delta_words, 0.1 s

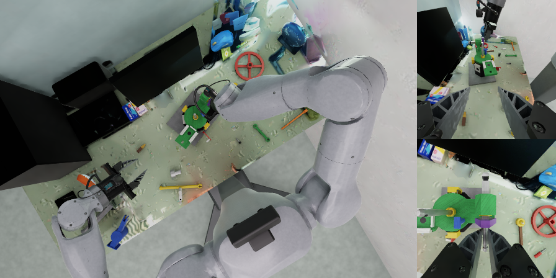R 25 973 177, -19 97 17, 63 -2 78, 6. L -234 903 -54, 60 58 55, 67 0 -74, 46. Camera 1154, 0 100 4, 100 0 0

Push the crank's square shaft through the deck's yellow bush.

R left 3 away 2 tipaway 0 close 6 L right 0 tipaway 0 open 1
